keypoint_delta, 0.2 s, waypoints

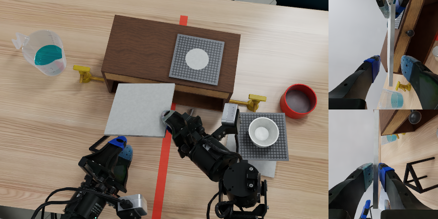R 4 702 219, -62 35 70, 23 94 -27, 6. L -71 702 164, 49 12 86, 22 94 -26, 27. Camera 899, 0 95 31, 100 0 0

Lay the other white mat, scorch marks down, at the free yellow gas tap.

R500500500501506498499494502 L511507522500505499497496502
